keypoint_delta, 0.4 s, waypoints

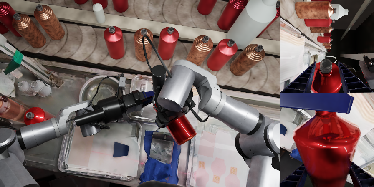R 124 780 136, 5 99 -9, 85 0 52, 81. L 74 766 229, 93 7 37, 6 -100 5, 54. Camera 981, 0 96 29, 100 0 0

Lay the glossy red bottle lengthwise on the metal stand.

R487498438502502526491500473 L467483488501492500498514499
